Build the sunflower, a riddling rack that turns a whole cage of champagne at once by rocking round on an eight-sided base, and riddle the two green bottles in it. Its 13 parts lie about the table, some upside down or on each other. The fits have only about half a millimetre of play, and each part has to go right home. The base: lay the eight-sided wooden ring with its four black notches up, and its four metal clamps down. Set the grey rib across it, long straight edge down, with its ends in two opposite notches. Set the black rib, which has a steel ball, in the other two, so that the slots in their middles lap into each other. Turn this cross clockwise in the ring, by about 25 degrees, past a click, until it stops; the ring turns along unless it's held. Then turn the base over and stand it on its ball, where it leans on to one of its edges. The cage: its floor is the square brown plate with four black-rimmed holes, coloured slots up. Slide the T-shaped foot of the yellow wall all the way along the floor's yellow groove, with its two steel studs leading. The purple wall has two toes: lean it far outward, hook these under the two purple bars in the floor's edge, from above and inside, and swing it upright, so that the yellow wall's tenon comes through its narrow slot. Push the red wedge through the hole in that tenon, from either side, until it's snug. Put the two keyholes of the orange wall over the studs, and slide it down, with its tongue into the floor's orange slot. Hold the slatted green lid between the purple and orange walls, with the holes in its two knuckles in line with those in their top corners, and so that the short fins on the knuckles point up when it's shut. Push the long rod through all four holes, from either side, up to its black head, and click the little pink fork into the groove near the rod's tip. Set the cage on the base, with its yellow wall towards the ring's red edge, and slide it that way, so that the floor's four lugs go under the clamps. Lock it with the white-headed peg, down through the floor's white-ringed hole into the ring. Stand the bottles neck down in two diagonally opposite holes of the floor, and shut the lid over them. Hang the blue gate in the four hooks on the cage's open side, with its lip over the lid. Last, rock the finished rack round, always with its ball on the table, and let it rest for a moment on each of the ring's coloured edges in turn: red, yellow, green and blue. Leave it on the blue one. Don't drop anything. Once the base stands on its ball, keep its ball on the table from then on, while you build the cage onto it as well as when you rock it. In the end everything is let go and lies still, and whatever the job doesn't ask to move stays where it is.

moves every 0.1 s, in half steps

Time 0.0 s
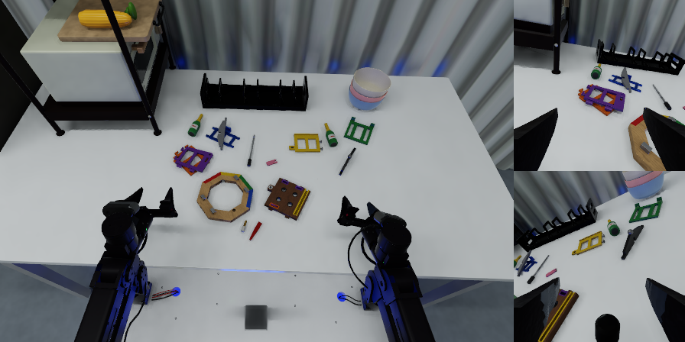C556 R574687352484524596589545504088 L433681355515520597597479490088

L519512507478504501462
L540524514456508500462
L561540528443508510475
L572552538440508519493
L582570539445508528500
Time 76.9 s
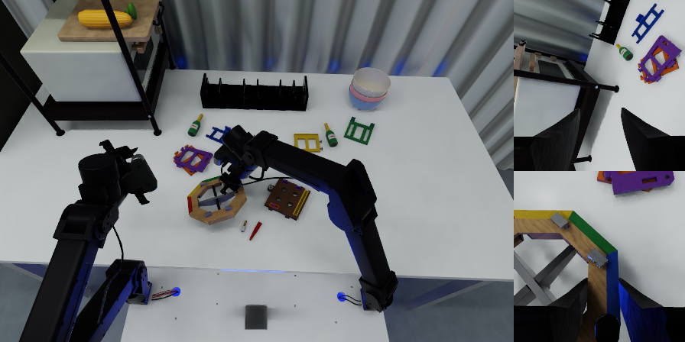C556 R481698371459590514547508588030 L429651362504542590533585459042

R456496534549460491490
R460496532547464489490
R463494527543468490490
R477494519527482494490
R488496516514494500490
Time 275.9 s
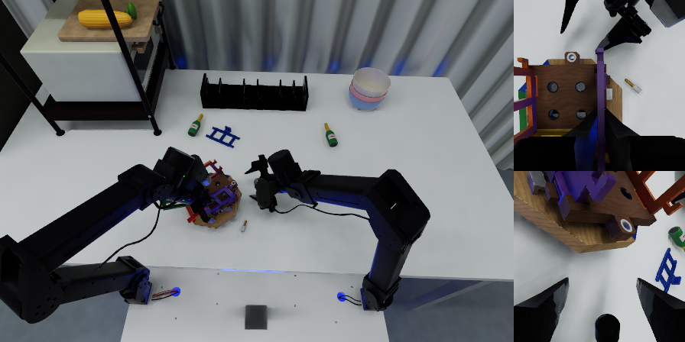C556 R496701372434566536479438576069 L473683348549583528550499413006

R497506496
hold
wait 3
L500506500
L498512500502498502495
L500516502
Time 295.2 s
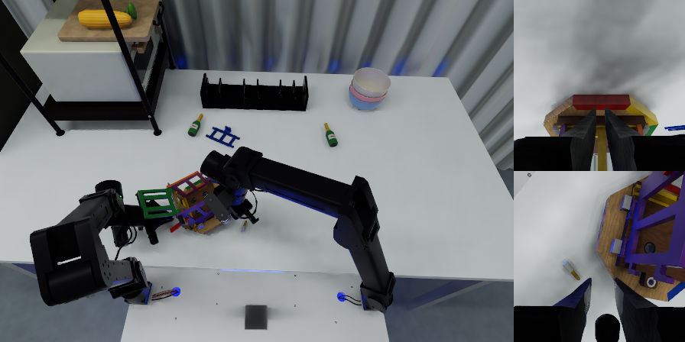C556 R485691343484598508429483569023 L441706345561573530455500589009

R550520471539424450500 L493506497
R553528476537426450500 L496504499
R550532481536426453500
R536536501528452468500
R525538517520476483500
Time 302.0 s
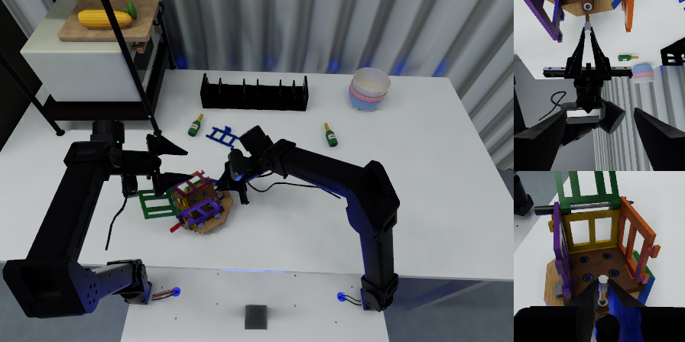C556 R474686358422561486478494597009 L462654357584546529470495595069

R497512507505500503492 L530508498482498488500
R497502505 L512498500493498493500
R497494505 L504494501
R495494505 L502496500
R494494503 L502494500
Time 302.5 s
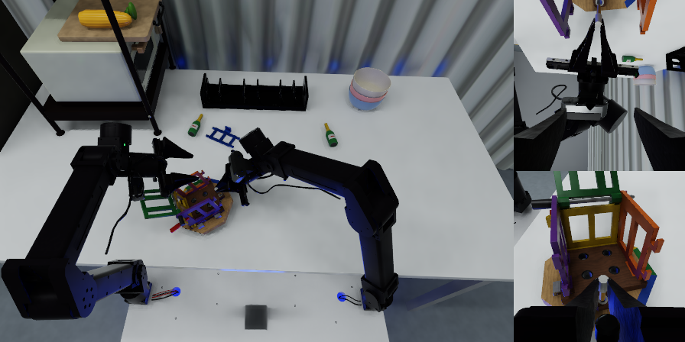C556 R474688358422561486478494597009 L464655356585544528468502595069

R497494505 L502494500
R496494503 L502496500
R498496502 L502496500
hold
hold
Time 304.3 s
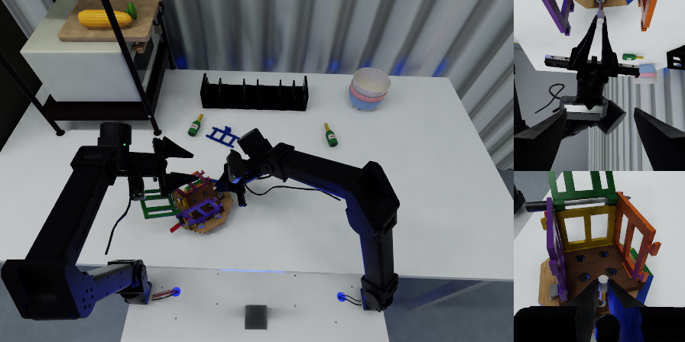C556 R473687359422562490481493598009 L465654356586544527469502595069

hold
hold
hold
hold
hold
hold
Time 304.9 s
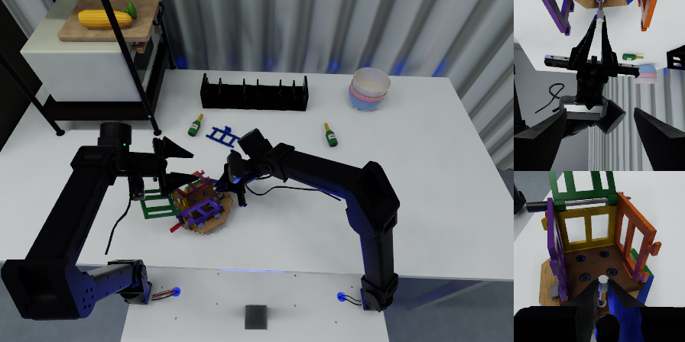C556 R473687358422562490481493598009 L465654356586544527469502595069

hold
R498504498499500496492
R496510499501500494492
R496510499
R498510500
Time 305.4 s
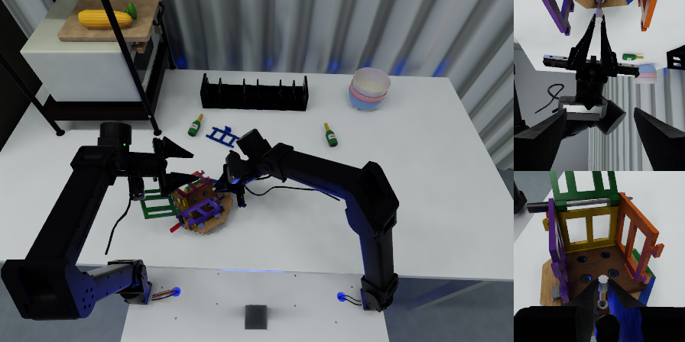C556 R472687358423562489481493598009 L465654356586544527469502595069

R498508502
R498506502
R498506502
R500506502
R500506502
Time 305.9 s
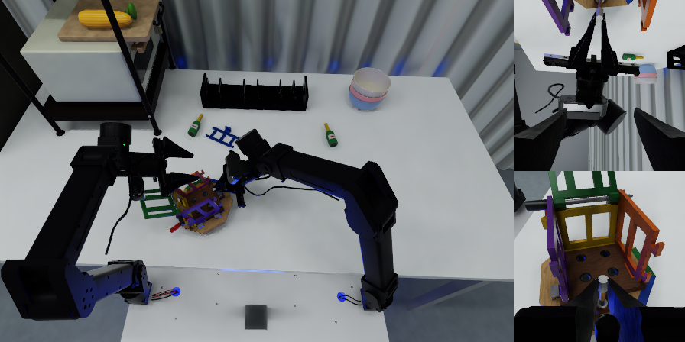C556 R472688358423563490481493598009 L465654356586544527469502595069

hold
hold
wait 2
R500504500
R502510500
R502514502
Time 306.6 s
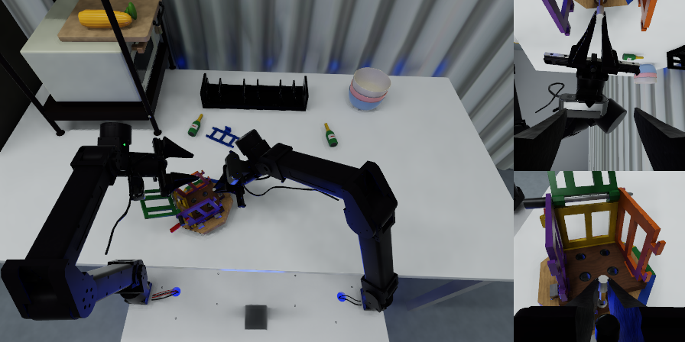C556 R472689358424564490481493598009 L465654356586544527469502595069

R502516502
R504516501
R507518503
R507518503
R508516503
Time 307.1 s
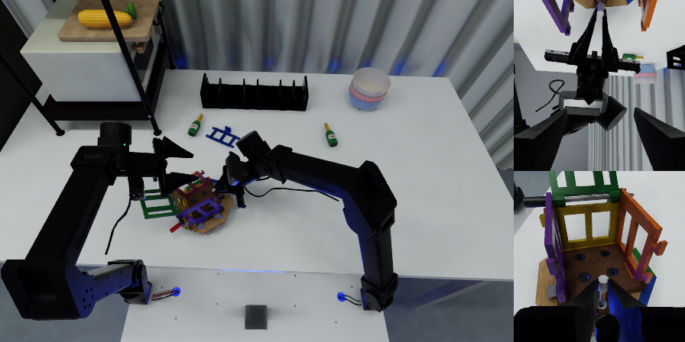C556 R472689358422562489480492598009 L465654356586544527469502595069

R508516503
R508516503499502494492
R508516503499502494492
R508518503497502494492
R508516503497504494492
R506512501
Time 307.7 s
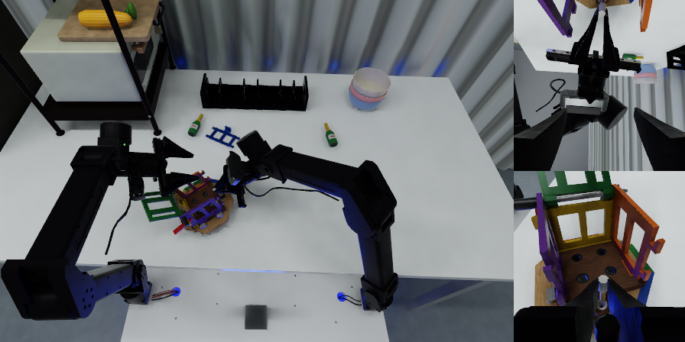C556 R472690359422562490480491598009 L465654356586544527469502595069

R504510499
R504508497
R501506496
R497498496
R493490497
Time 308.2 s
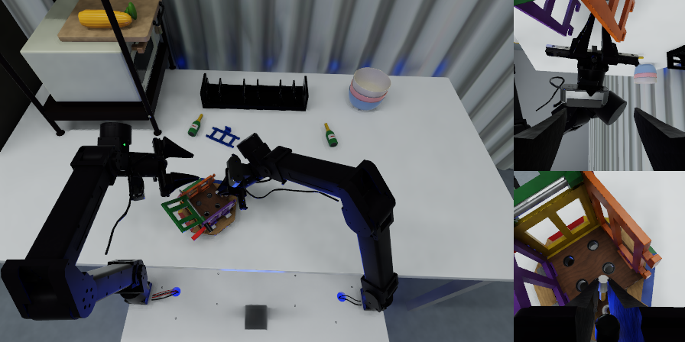C556 R474693359425566490482494598009 L465654356586544527469502595069

R494486499501496506492
R494486499501496506492
R494488499
R496492503
R501496504
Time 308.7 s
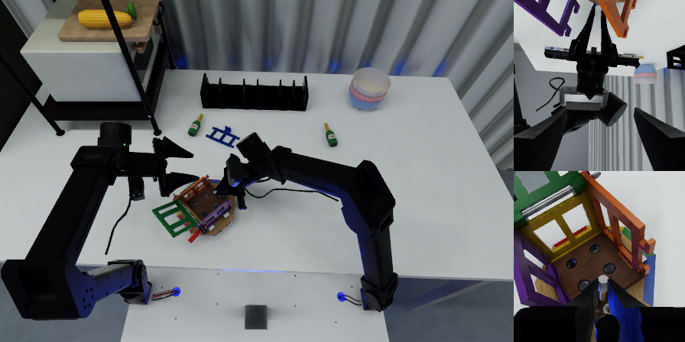C556 R473692358424563488480494598009 L465654356586544527469502595069

R503500506
R503502506
R503502506
R503498504
R500496502
R500494502
R500492502
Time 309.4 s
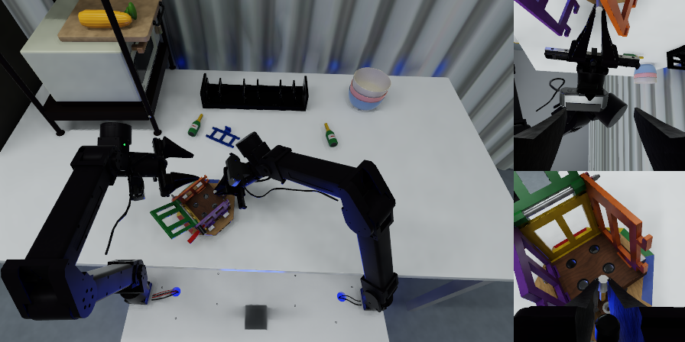C556 R473691358424564488480494598009 L465654356586544527469502595069

R502492500
R500490500
R500488500
R498486498501500504492
R497484494
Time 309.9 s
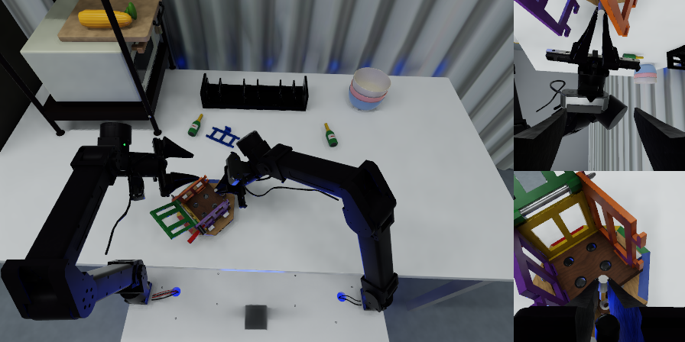C556 R473690359424565490481493598009 L465654356586544527469502595069

R495484495
R495486493
R495486493
R495484493
R495484493
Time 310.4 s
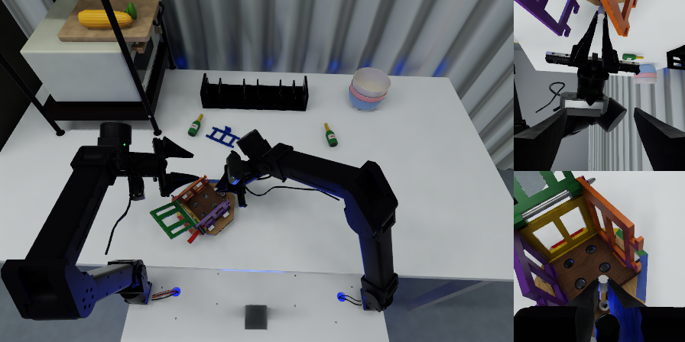C556 R473689359424564491482492598009 L465654356586544527469502595069

R495484493
R495484493
R495484493
R495486493
R495488493
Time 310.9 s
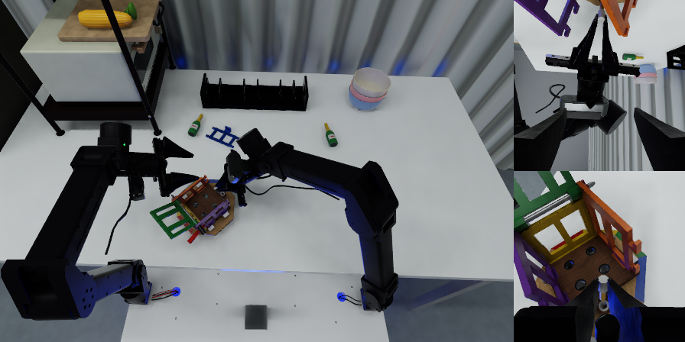C556 R473688359424564491482493598009 L465654356586544527469502595069

R495490493
R495490493
R495492493
R497494494
R497496496
hold
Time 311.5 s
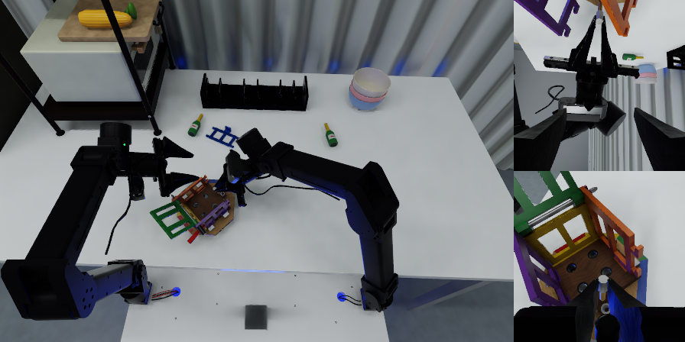C556 R473687358423563490481493598009 L465654356586544527469502595069

hold
hold
R502502500503492506492
R506502499506484511492
R510506501508478513492
R512512502510478511492
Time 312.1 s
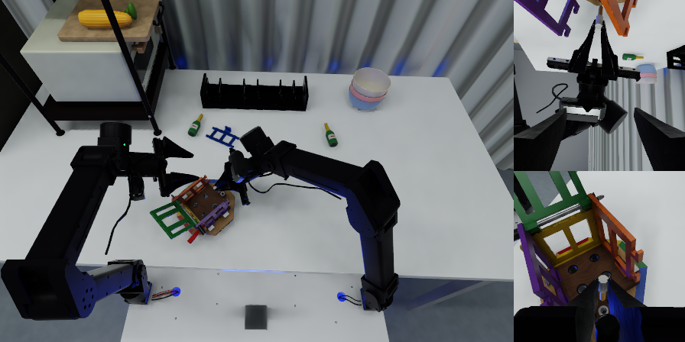C556 R473686358420558485473488595009 L465654356586544527469502595069

R512516500510478511492
R512518498510478511492
R512518500508476511492
R512516498508476511492
R514514498507478509492
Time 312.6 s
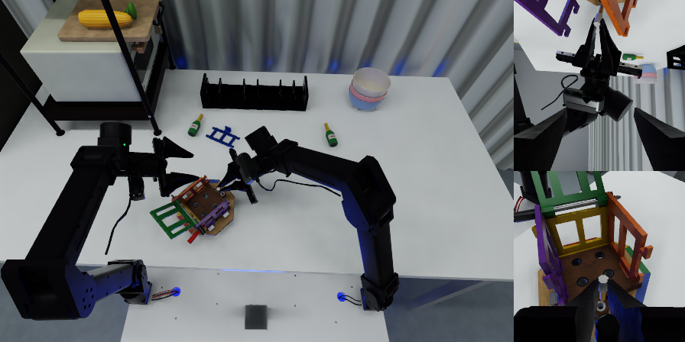C556 R475687358418552475459478588009 L465654356586544527469502595069

R512512498507478509492
R508512499505486505492
R508512497500494502492
R504508497
R504508497
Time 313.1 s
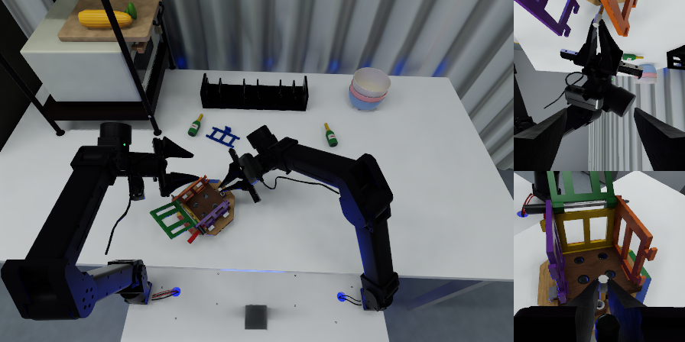C556 R476688358418549470453473584009 L465654356586544527469502595069

R504508497
R504510497
R504508499
R502504500
R502504500
R502504500
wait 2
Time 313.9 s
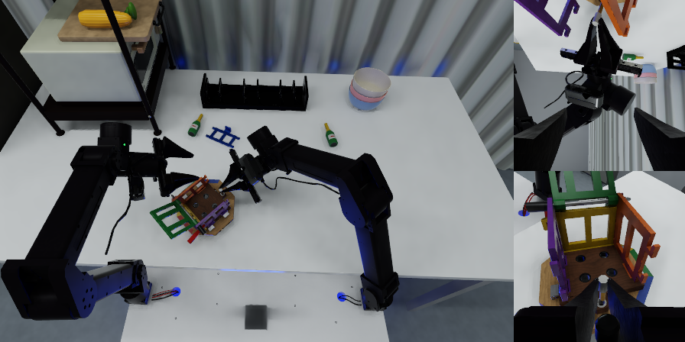C556 R477689358418549470453474584009 L465654356586544527469502595069

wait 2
R500504500
R498506502
R499508504498500500492
R499508504
R497502505
R497496505
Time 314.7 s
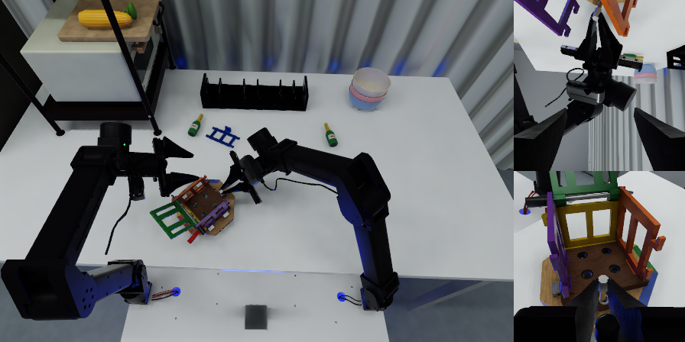C556 R477691358419549469453476585009 L465654356586544527469502595069

R498496502
R498496502
R498496502
R498496502
R498498502
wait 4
R500502502
R500504502
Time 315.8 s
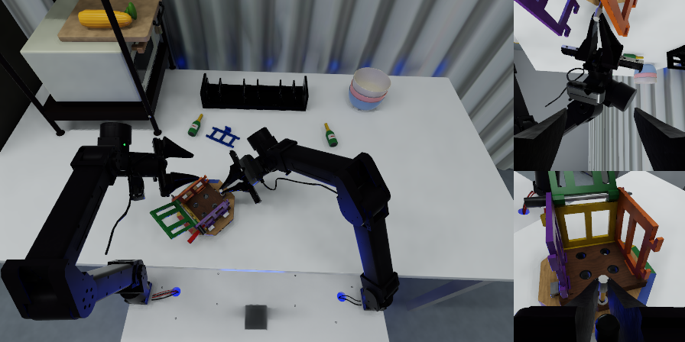C556 R477690359418549469453475585009 L465654356586544527469502595069

R500506502
R500508502
R500510502
R500510502
R500508502
